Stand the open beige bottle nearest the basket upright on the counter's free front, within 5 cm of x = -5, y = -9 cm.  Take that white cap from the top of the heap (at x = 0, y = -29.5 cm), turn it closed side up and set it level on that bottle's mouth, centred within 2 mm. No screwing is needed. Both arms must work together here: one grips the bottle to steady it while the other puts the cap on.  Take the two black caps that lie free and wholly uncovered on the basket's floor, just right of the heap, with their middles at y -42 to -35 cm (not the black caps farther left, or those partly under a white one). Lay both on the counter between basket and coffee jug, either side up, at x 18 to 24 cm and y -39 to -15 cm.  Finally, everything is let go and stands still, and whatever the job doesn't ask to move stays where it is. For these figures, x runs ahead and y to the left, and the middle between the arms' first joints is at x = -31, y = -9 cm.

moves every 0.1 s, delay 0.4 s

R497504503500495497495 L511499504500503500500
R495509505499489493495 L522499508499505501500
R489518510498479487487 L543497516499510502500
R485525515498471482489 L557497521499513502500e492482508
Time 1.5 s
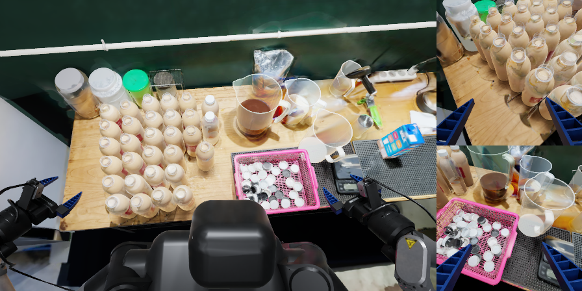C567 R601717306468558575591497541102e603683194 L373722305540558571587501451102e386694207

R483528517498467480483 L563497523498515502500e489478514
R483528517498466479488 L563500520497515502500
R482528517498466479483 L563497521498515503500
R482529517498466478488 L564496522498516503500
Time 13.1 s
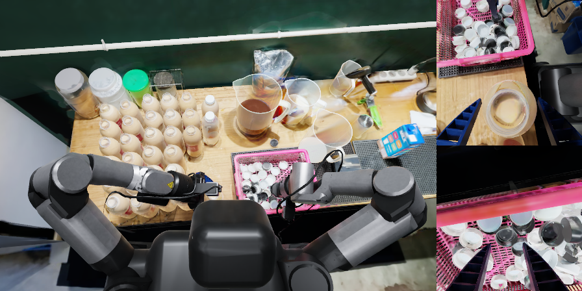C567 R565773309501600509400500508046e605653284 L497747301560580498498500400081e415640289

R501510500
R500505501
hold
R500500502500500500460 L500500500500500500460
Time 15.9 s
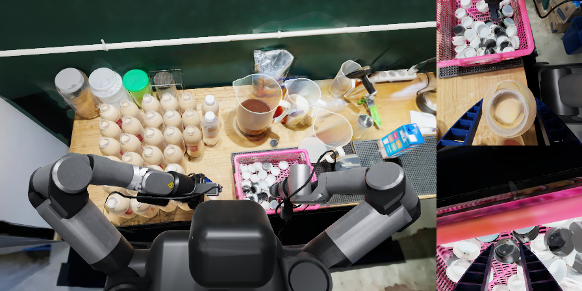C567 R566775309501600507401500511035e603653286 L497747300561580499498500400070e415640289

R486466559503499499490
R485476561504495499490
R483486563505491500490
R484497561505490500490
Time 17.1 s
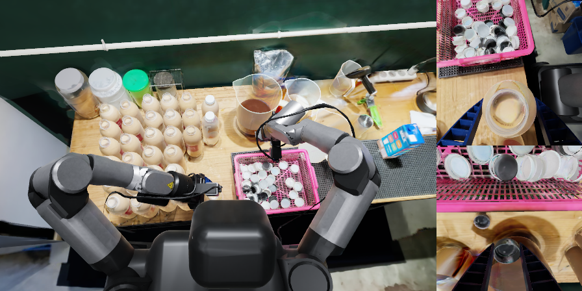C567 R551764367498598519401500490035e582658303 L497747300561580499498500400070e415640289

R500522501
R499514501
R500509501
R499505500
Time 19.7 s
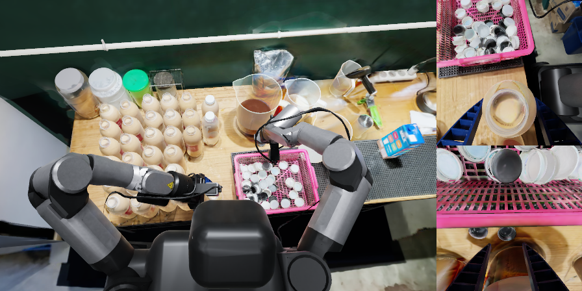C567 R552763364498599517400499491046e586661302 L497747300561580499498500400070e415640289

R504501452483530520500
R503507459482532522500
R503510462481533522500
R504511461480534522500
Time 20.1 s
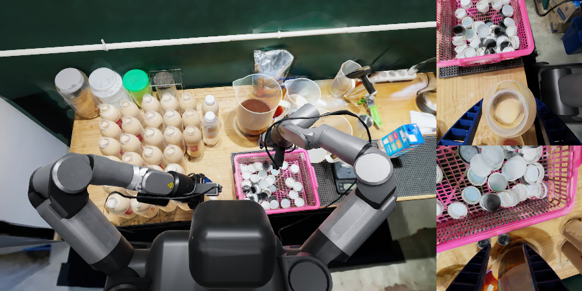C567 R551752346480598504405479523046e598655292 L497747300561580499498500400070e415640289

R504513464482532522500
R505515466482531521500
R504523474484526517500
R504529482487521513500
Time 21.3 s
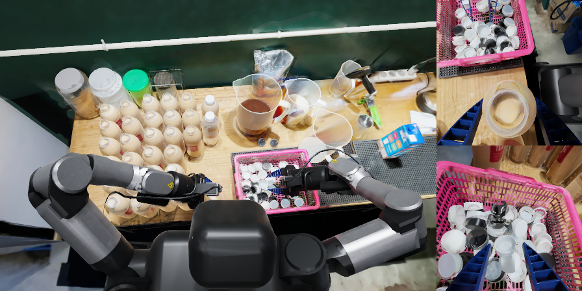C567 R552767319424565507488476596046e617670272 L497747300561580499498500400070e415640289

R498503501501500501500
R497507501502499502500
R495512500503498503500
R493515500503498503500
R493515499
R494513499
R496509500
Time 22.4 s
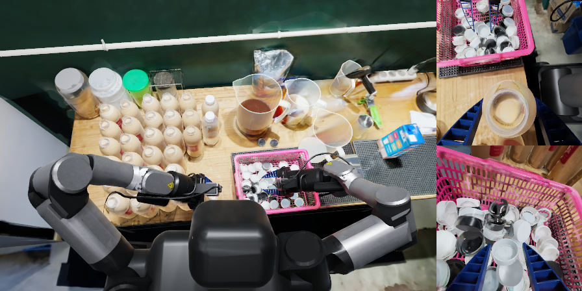C567 R548774320421561508487471595046e616676275 L497747300561580499498500400070e415640289

R502504498500500499495
R502504498500500499492
R502503499500500499492
R502503499500500500492
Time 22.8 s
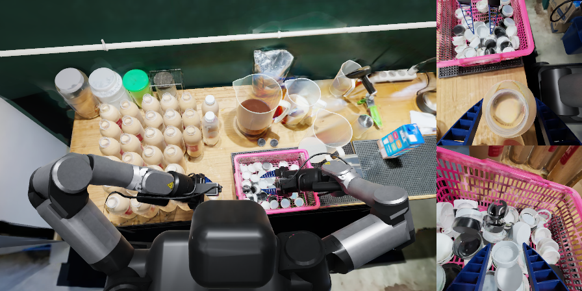C567 R547774320421561508487471595044e615677276 L497747300561580499498500400070e415640289

R502503498500500500492
R502503498500500499495
R502503498500500499495
R503503498500500499506
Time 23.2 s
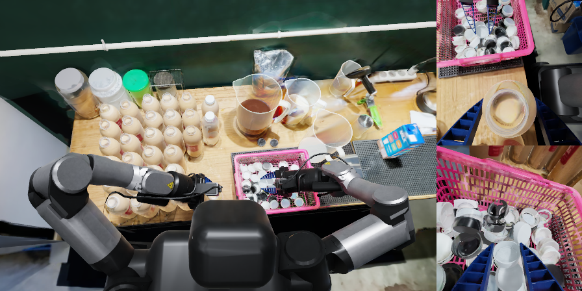C567 R547775320421560508487471595037e615677276 L497747300561580499498500400070e415640289

R503503498
R503503498
R503503498
R503503498
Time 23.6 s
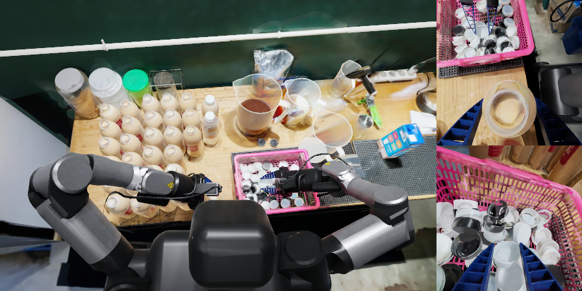C567 R547775320421560508488470595036e615677276 L497747300561580499498500400070e415640289

R503503498
R503503498
R503503498
R503503498
R503503498
R503503498
R503503498
R503503498
R503497498
R503491498
R500479499493504502500
R497468501487508505500
R497463501475515508500
R496462501464521511500
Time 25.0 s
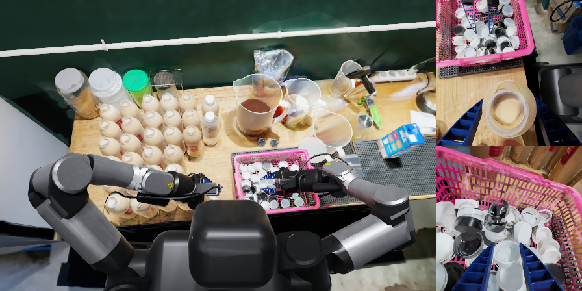C567 R548774319421561508487471595036e616676275 L497747300561580499498500400070e415640289

R495462501462522513500
R493463500462522515500
R487464496461522517500
R481465492461522519500
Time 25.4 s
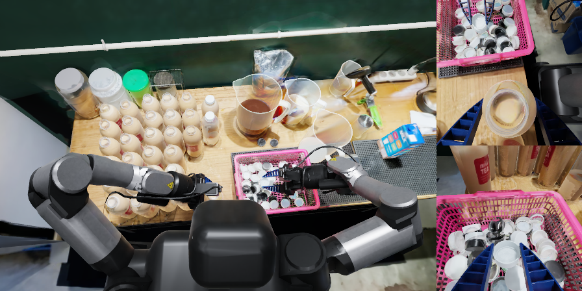C567 R546760319416554505511509599036e616671274 L497747300561580499498500400070e415640289

R477465488462521521500
R477467487462521522500
R476467487461522522500
R476467486460522521500
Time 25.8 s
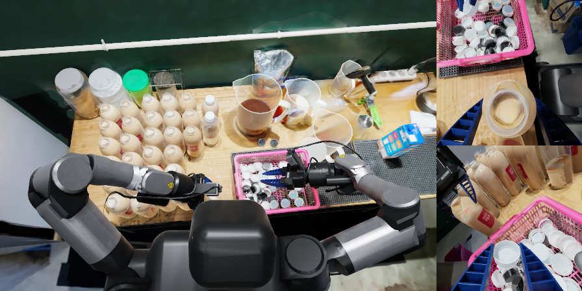C567 R541745319407534509531566568036e617669272 L497747300561580499498500400070e415640289

R474469485461519523500
R473471486462517525500
R468481484462513528500
R464487483463509532500
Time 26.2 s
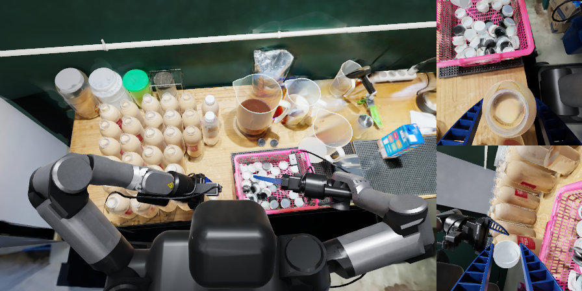C567 R532732315405514528517598509036e619668267 L497747300561580499498500400070e415640289

R461492481463507534500
R461493482463507535500
R461493482463507535500
R462492483464507535500e463570527
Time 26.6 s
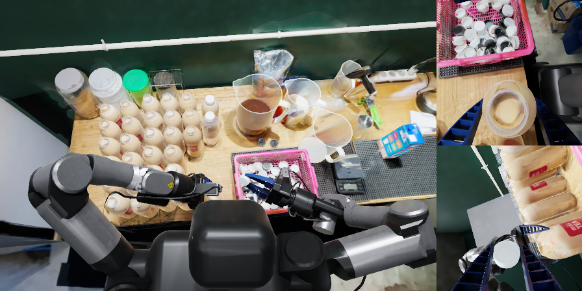C567 R519723310411496545475586457036e618674267 L497747300561580499498500400070e415640289

R467500487471506529500e458564522
R470510488477503522500
R482518495487502512500
R490521499495502505500
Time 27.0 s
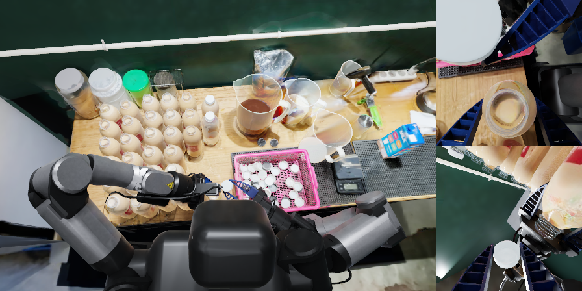C567 R504721305424481562436531430036e610697277 L497747300561580499498500400070e415640289

R496517502
R499509501
R501503502
hold
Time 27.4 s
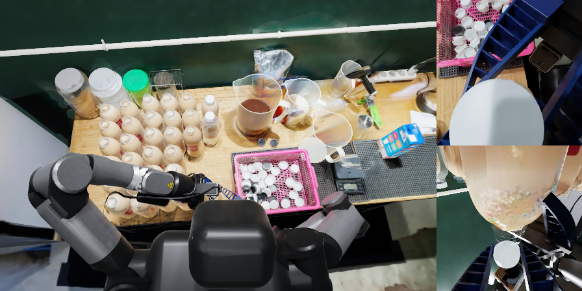C567 R495727301429480568430502428036e599714280 L497747300561580499498500400070e415640289

hold
hold
R501501500
R501504498
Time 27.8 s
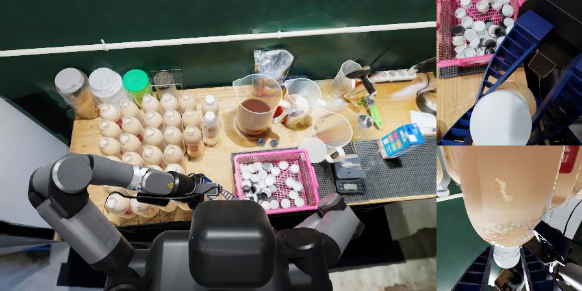C567 R495730302430481568430502429036e597717279 L497747300561580499498500400070e415640289

R501506497
R501506498
R501504499
R500503499
R500503499
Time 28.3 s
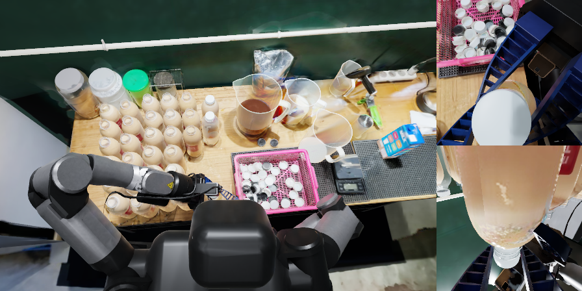C567 R495731301430480569430502429036e596718279 L497747300561580499498500400070e415640289

R500503500
R500505500
R500506500
R500503500
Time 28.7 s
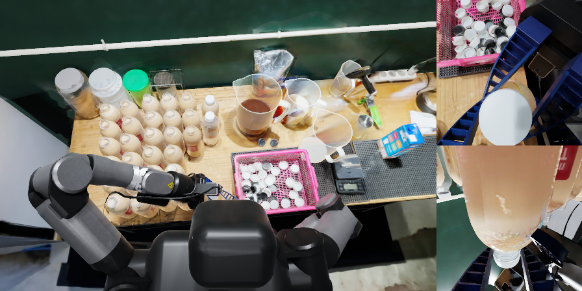C567 R495732301430480569430502429036e596718280 L497747300561580499498500400070e415640289

R500503499
R500503499
R500502500
R500502500
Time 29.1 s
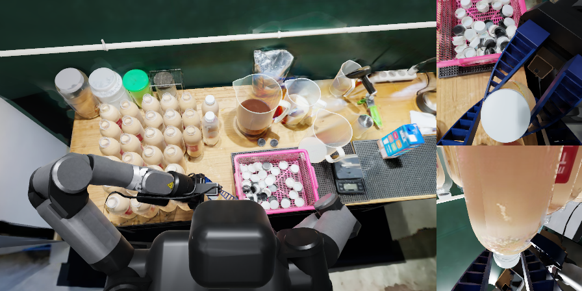C567 R495733301430480569430501429036e595719280 L497747300561580499498500400070e415640289

R500503499
R500503499
R500502500
R500502500
R500503499
R500503499
R500502500
R500502500
R500503499500499499515 L500500500500500500521
R500503499500499499515 L500500500500500500521
R500501500500500500509 L500500500500500500517
hold
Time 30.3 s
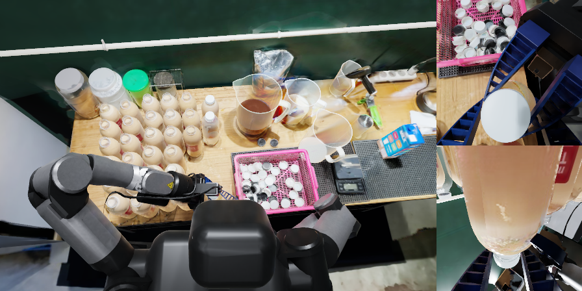C567 R495733301430479569430501429036e595719280 L497747300561580499498500400070e415640289

hold
hold
hold
hold
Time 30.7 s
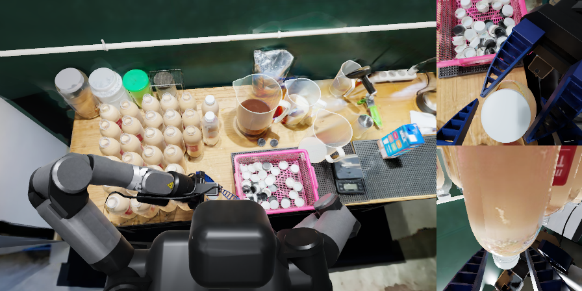C567 R495734301430480568430501429050e595719280 L497747300561580499498500400089e414640289

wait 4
R502498498 L497495500
R504495496 L493491500
R509488490 L487482500
R512483485 L483476500
R519483485 L477466502
R524484486 L473459502
R525489489 L477462503
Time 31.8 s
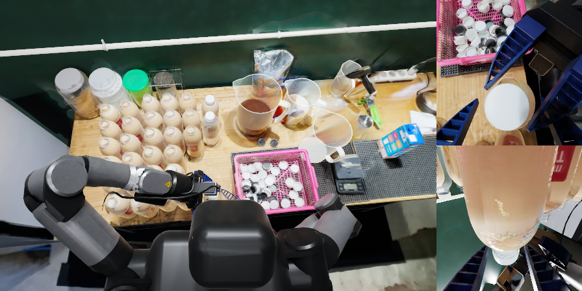C567 R497731299430479568430502429050e597717279 L494744300560580498498499400089e411638284

R523492492 L481467504
R513496496 L490482502
R504499499 L498494502
hold
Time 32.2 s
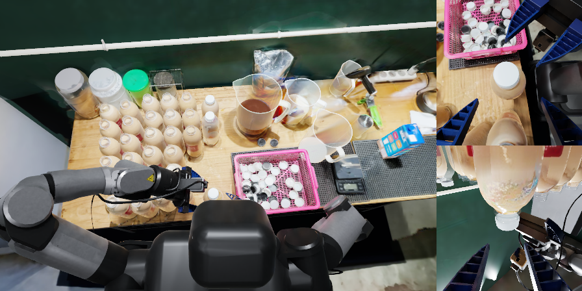C567 R505724293430479568430501429050e602713277 L484729300560580498498499400089e401635271

hold
hold
hold
hold
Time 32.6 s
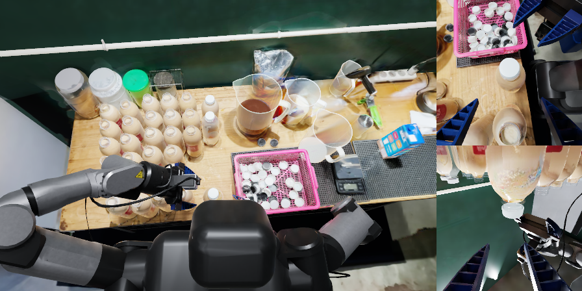C567 R508724292430480569430501429050e606710275 L481725301560580499498500400089e397635264

hold
hold
hold
hold
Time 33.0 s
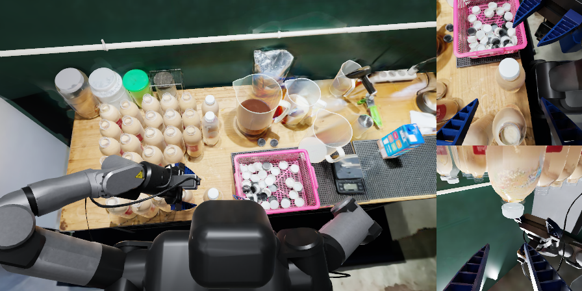C567 R508723292430480569430501429050e606710276 L481725301561580499498500400089e397635264

hold
hold
hold
hold
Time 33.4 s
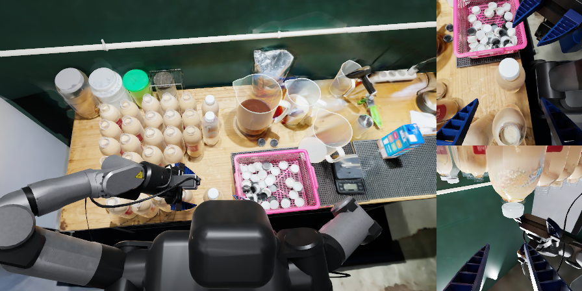C567 R508723292430480569430501429050e606710276 L481725301561580499498500400089e397635264

done
